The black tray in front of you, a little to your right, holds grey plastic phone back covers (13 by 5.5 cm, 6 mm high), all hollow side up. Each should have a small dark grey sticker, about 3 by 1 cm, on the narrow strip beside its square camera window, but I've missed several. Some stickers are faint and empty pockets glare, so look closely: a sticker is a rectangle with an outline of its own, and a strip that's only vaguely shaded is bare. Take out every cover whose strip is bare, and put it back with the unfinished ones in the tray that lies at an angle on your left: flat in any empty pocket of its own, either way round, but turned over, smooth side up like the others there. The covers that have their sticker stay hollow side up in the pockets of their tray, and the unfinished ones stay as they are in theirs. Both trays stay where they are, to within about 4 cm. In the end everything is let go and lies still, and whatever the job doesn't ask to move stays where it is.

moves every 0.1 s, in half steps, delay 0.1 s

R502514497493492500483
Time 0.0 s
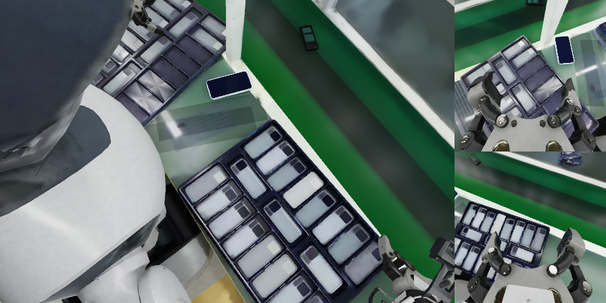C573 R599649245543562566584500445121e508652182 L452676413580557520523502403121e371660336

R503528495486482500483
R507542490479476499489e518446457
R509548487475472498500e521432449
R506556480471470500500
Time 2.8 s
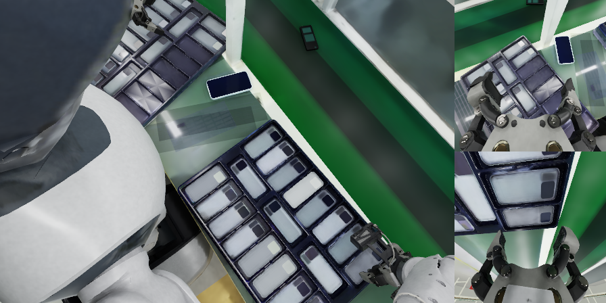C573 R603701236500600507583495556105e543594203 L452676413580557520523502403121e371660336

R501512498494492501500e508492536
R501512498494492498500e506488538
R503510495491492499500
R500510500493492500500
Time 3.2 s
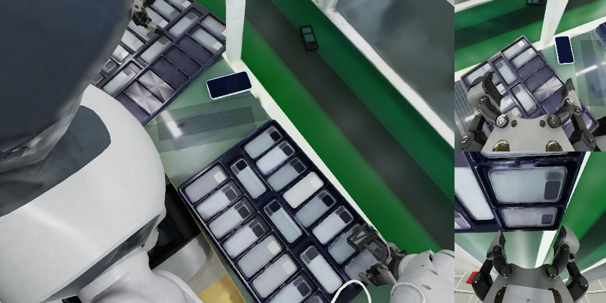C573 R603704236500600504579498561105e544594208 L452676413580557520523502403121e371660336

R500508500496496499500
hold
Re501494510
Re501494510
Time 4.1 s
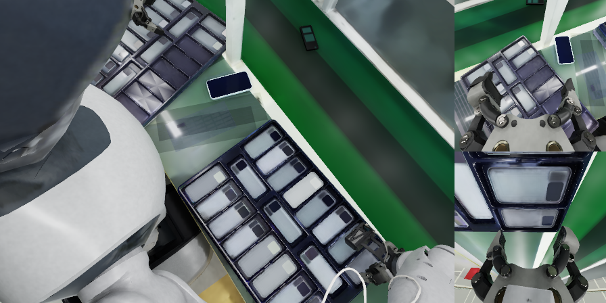C573 R603705236500600501578499563105e544594211 L452676413580557520523502403121e371660336

R499532497
R495544497
R496544499
R496534499
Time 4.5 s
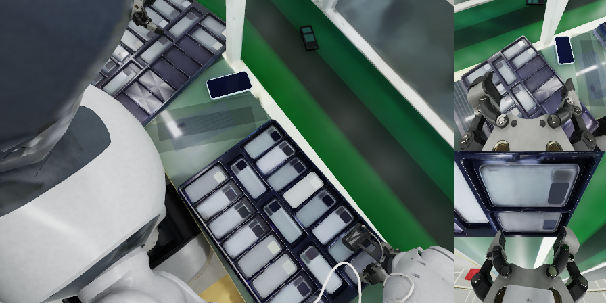C573 R603712235501600501578499563105e545598213 L452676413580557520523502403121e371660336

R497526501e504512524
R499518502e504508524
R501516496
R499512497500500500509
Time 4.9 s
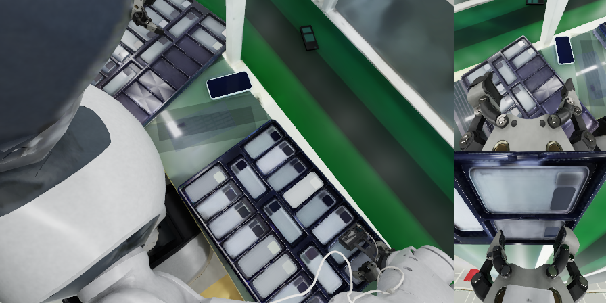C573 R603716235500600501578499562105e545600216 L452676413580557520523502403121e371660336

R498510499500502500509
R498508499500500500515
R498508499500500500512
R497492501500500500509e500486512
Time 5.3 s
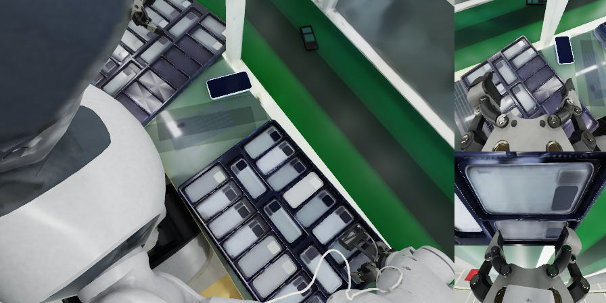C573 R603717235500600501579499562111e546600216 L452676413580557520523502403121e371660336

R497476501500500500509e499472509
R497448501497498501509
R502426501500500500509
R503450502501500498509
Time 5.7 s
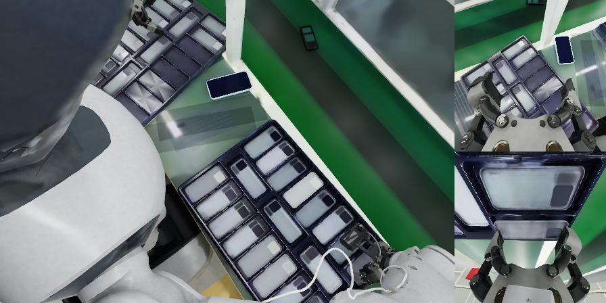C573 R602710235500600501578500562111e545596217 L452676413580557520523502403121e371660336

R502482497501500498509
R496502495500500500509
R498502496500500500509
R498502499499500502509
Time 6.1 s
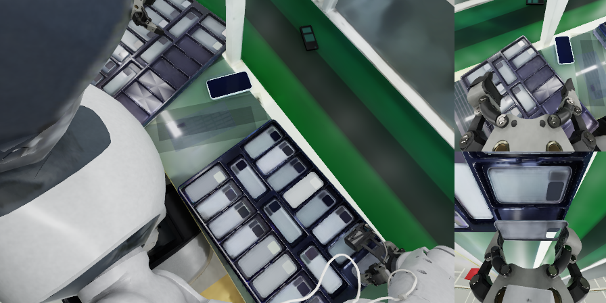C573 R602705235501600501578499562111e544591215 L452676413580557520523502403121e371660336

R499502497500500500509
R501502498500500500509
R498500499500500500509
R491488506505500503509 L503500495497502501460
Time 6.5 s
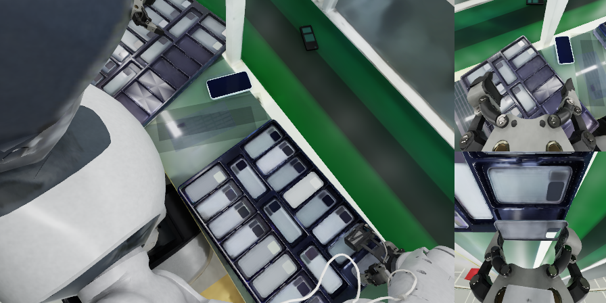C573 R602706235501600501578499562111e544591215 L452676413580557520523502403121e371660336

R483474515510498507509 L508500488494502498460
R470468531516498508509 L514502475488506500461e465474518
R458468542521498509509 L520504465483508501480e456466524
R450472546522498510509 L521506461482510502492
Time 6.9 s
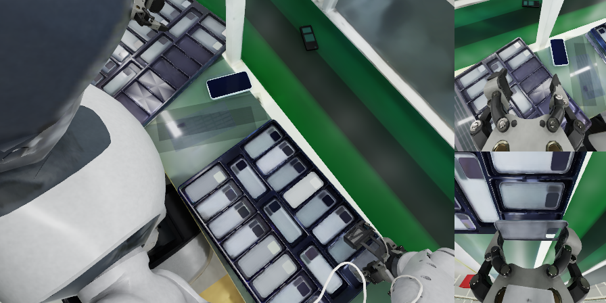C573 R598701240496599509577497563111e543587212 L455675410581557514521495402075e368658338

R451474549522498510509e489468488 L522506459483510501500
R450476551522496510509e491472492 L521506461481510500500
R449476548520496510509 L521506461481510500500e478474526
R448478550520496510509 L522504462482510502500e479470529
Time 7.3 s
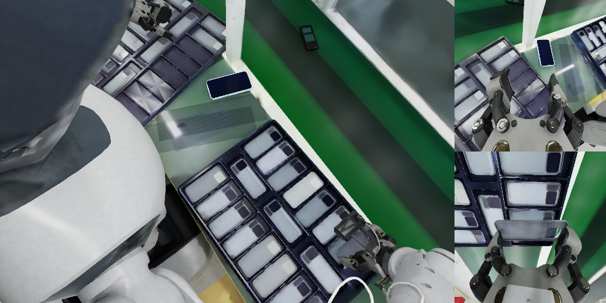C573 R587696249488596524577493564111e541582209 L459675401582557501514482403071e364654342

R448480550522496510509 L519506460482512502500
R449480553522498510509 L521504461481510500500
R449482553522498510509 L522504462481508500500
R448482554522496510509 L524502460481510500500e494482527
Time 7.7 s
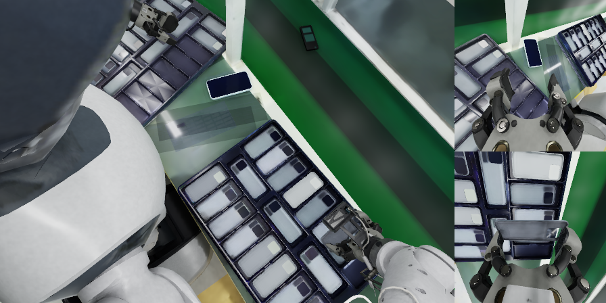C573 R577692259481591537576489565111e540580205 L463675393581557488507469405071e362650347

R447482551521496511509 L522502462481510500500e493478529
R447482551521498511509 L520506463483510501500
R449484553522498510509 L522504462481510500500
R447484551522496510509 L525502462481510500500
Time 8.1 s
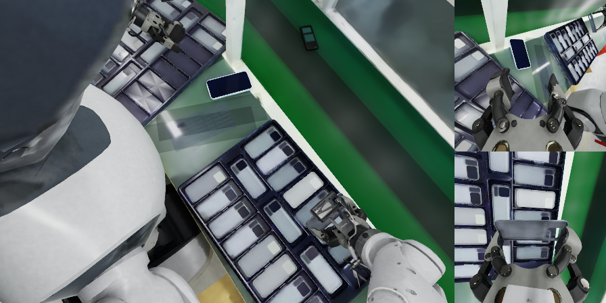C573 R566688269474583550575485564111e539581202 L468675385581553474501456410071e362647351

R447484551521496511509 L522502462481510500500
R446486550521498511509 L522502462481510500500e504484527
R446486550521498511509e502524482 L524502463481510500500e505484529
R444486549521496511509e504528483 L522504462483510501500
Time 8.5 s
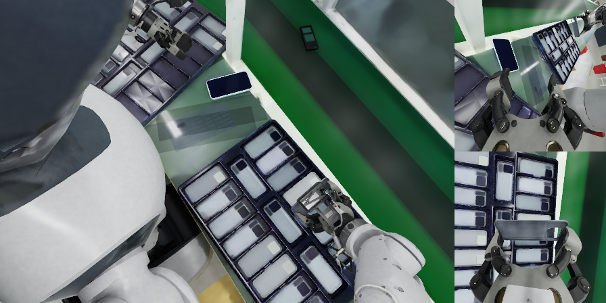C573 R555684281466571562575480563111e540583200 L473674376579547460493443418071e364646356

R447488551523496513509 L522504462483508501500
R446488550523496513509 L522502462481510500500
R446490550521496511509 L522500462481510500500e516496523
R444488549520496510509 L524500463481510500500e515494524
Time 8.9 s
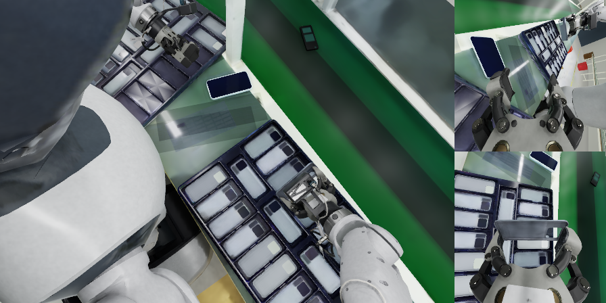C573 R545681291459557572575476562111e541589199 L478674368576541449488432428071e367646359

R444490549520496510509e508532503 L522502462481510500500
R443488551521496511509e508536505 L522502462481510500500
R444488552523498513509 L524502463481508500500
R446490550520496513509 L524500463481508500500
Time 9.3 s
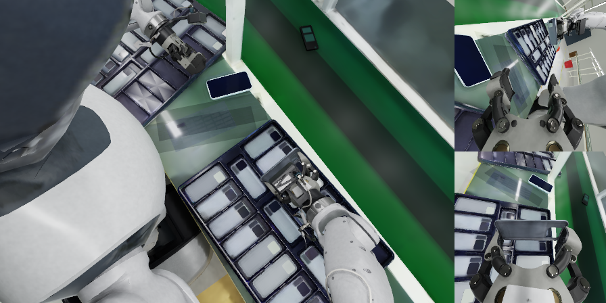C573 R536678299455544577575472560111e542593201 L481674362573534440484424437071e371647362

R443492551518494512509 L524500460481510500500e524502518
R444492552520496510509 L525500462481510500500e525500521
R446492550521496511509e508544524 L522504462481510500500
R443492551521496511509e507550526 L524502463481510500500
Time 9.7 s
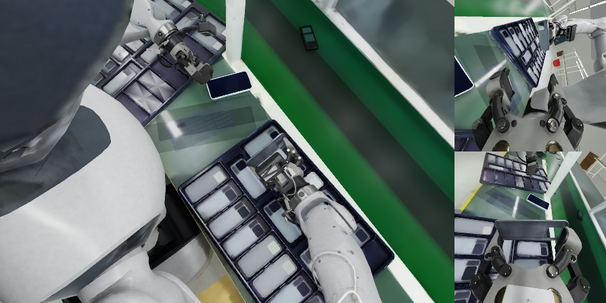C573 R525676310450529582576469557111e544599207 L486673354568525431480416449071e376648364

R447492551521496511509 L525500462481510500500
R446492553520496513509 L525498462482508498500e529506510
R448494554520496510509 L525500462482508498500e530504512
R447494551520496510509 L521502464483510501500
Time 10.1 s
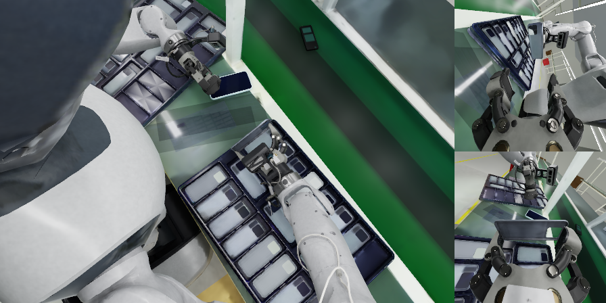C573 R515673320447512584577467554111e545608213 L491673347564514425476410463071e383651365

R452494548518496509509e495550537 L521500468484510499500
R465498535512496508509e494542524 L515500477487506498500
R474498529507498504509 L517500478488504500500e520498510
R478498526503500502509 L516500475488506500500e520494513
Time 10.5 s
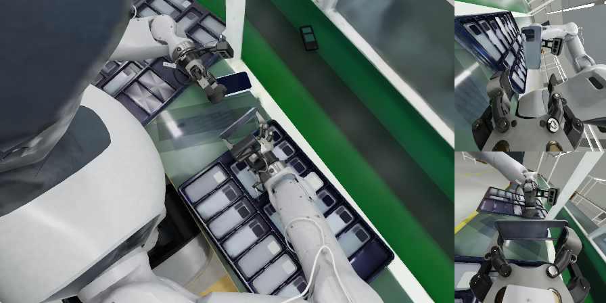C573 R508672327445501583578466552111e545616220 L494672341560505420473407474071e388654365

R480498523502500501509 L513502477492506502500
R485498519502500501509 L511502483
R487498516502500501509 L509500487
R491500513500500500509 L508500488
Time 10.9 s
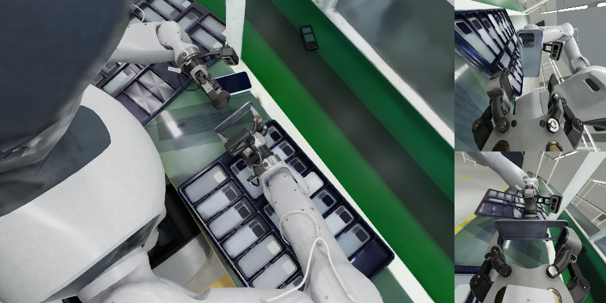C573 R504672332445499583578466552111e544618223 L497672337558502419473406479071e391653366

R492500512500500500509 L508500488e504490512
R492498512500500500509 L508500488e505488515
R492498512500500500509 L505500489
R492498512500500500509 L505498489
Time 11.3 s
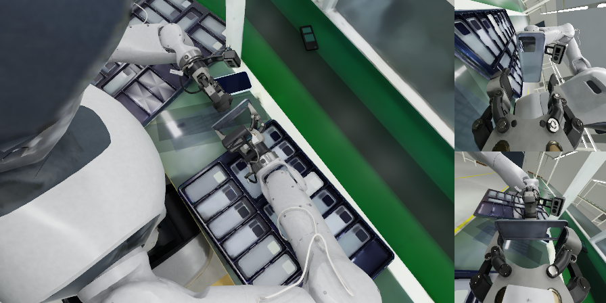C573 R503672333445499583578466552111e544618225 L498672335558501419473406479071e392653367

R492498512500500500509 L505500489
R495498508502500501509 L504500491
R497498505502500501509 L503500495
R501500503500500500509
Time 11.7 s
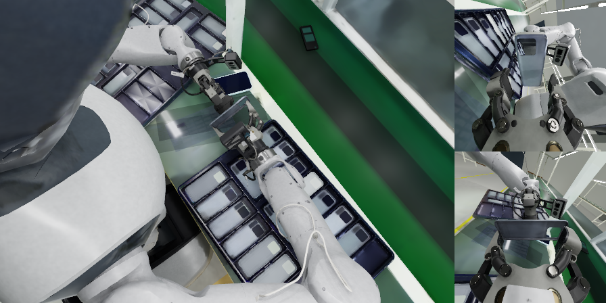C573 R501672335444499583578466552111e544619226 L499672334558502419473406479071e392653367

R501500503500500500509
R501498503501500498509
R501498503500500500509
R500498500500500500509
R500500500500500500509
R500500500500500500509
R500500500500500500509 L505498492
R500500500500500500509 L510498485
R500500500500500500509 L511496483
R500500500500500500509 L505498492
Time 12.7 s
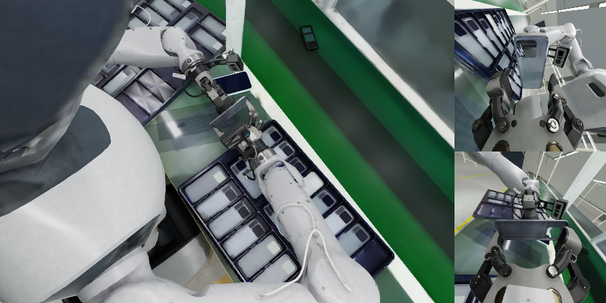C573 R501672335444499583578466552111e544619226 L500672332558502419474406479071e393653367

R500500500500500500509 L504498493
R500500500500500500509 L508498491
R500500500500500500509 L509496489
R500500500500500500509 L505496492
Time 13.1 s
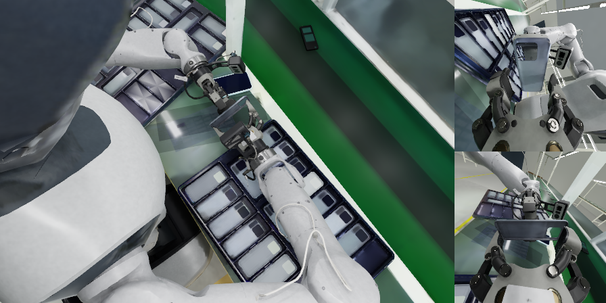C573 R501672335444499583578466552111e544619226 L502672330558502419474406479071e394654366

R500500500500500500509 L504498493499500497489
R500500500500500500509 L505498492499500497489
R500500500500500500509 L503498495500500500474
R500500500500500500509 L501498498500500500479
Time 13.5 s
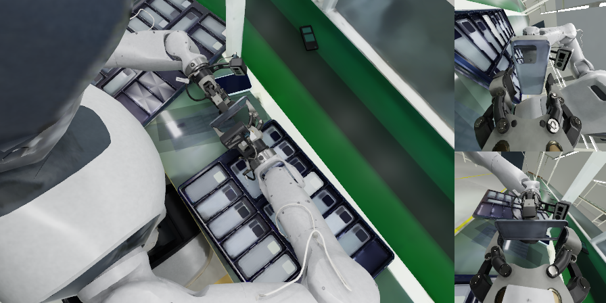C573 R502672335444499583578466552111e544619226 L503672329558501418473406479057e395655366

R500498500500500500509 L500498500500500500487
R500498500500500500509 L500498500500500500488
R500500500500500500509 L500498500500500500488
R498500499500500500509
R500500500500500500509
R500500500500500500509
R500500500500500500509
R500500500500500500492
R500500500500500500492
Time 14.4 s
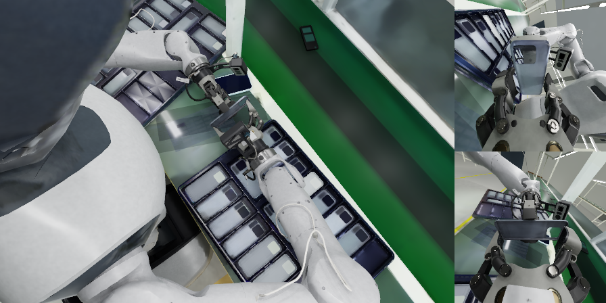C573 R502672335445499583578466552111e544619226 L503672329558501418473406479053e395655366

R500500500500500500494
hold
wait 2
R509500487 L493500507
R518500473 L486502517
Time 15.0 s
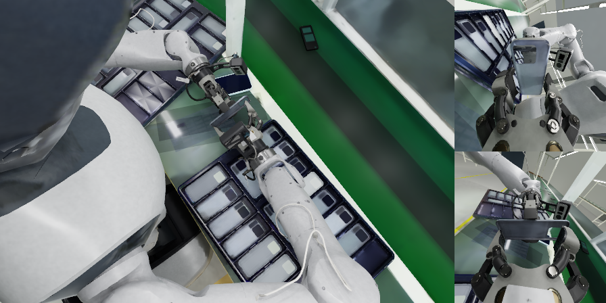C573 R502672335444499583578466552106e544618225 L503672329558501418473406480053e394654366

R526506453495500497500 L477506535506502502490
R531510439487502494500 L469508547511504502490
R532510433482504491500 L466508552521506501490
R530510432477504487500e497464421 L466508552527510503490
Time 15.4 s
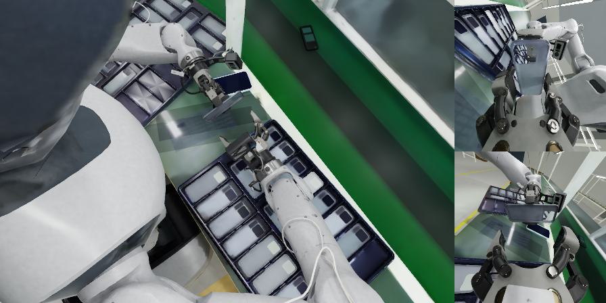C573 R507673324445507584578466554105e544613216 L496674336554508416473407474053e392650370

R529510433474504488500e492466418 L465508549528512501490
R531506434476506489500 L465508549528510501490e490454541
R528508432477506487500 L464512548528510504490e490448541
R526508431477504487500 L462514547528512504490
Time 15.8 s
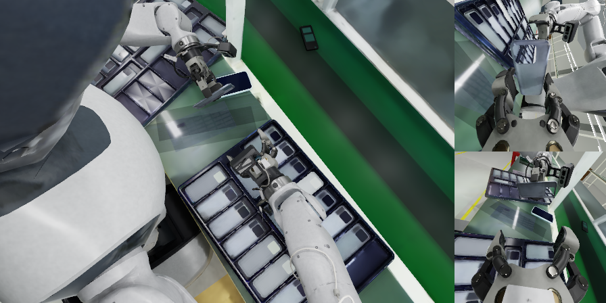C573 R511675313449525582576470557105e543607203 L490676344548523415472413461053e390644375

R525508433477504487500 L463514542529512503490
R527510434477504487500 L464514544529512503490
R523510432476504489500e463492425 L463514545529512503490e492454526
R524510434477506487500e458502425 L465514546527512503490e492452526
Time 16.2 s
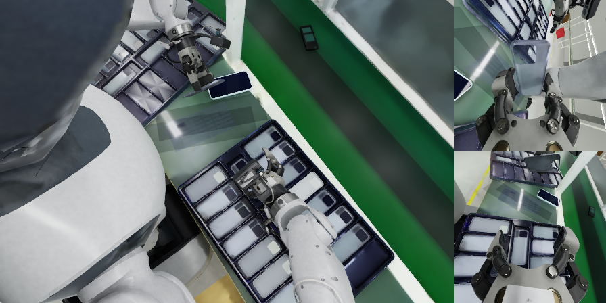C573 R515678300453544577575473561105e538602190 L481679352539541418469421446053e388637380

R524508434479506489500 L460518546528512504490
R524510434479506489500 L464518544528512504490
R524512434477506487500 L464516544528512504490
R521510435477504487500 L466516545528512501490e490462515
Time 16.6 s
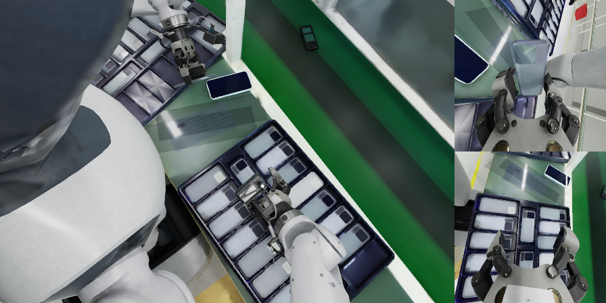C573 R520682286460560569575478563105e530602177 L474684360530558424466433435053e387629384

R520510437477504487500 L466516545528512501490e490458515
R521512435479506489500 L463518545528512504490
R518512435479506489500 L466518545528512504490
R518514435479506489500 L466520545527512503490
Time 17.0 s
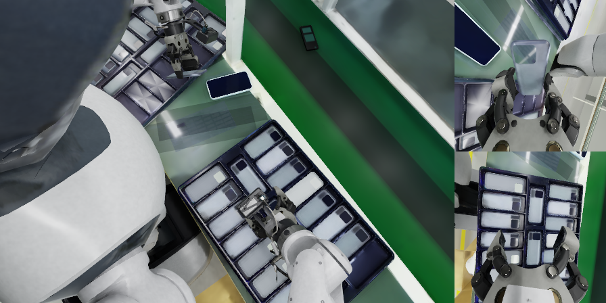C573 R524685273468575558574482564105e521606167 L466688369522573435460446426053e385623386

R517512437479504489500 L469520544527512503490
R517514437477504487500 L469520547527512503490e490472505
R517516437477506487500 L472520546528512501490e491472506
R516516436478506490500 L471522548528512504490
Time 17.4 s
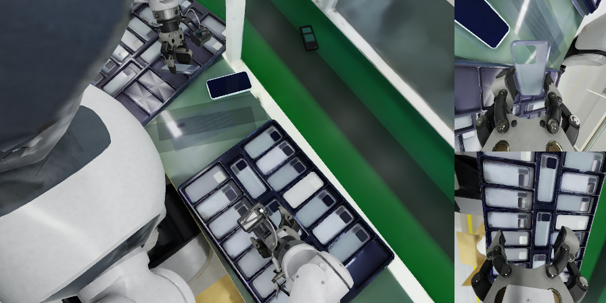C573 R528689259477587544575487565105e512611161 L459693378515585449454460420053e383620387

R514518435478504490500e475496486 L475522546527512503490
R514520435476504489500e482488488 L477524547527512503490
R510526430473504490500 L481526547527510503490
R509526432475504491500 L485526548527512503490
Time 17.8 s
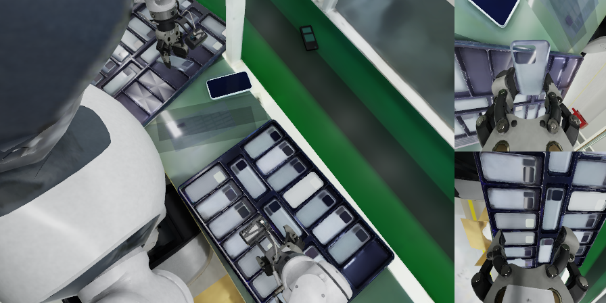C573 R532694244487595527576492564105e507611158 L454700390508595469447478418053e382618387

R511526436478504490500 L492526545525512502490
R508524443479502491500 L501524539523510501490e508500503
R505518460484502495500 L502516525516506501490e508496505
R504516469489502495500e503484499 L505514525513506502490
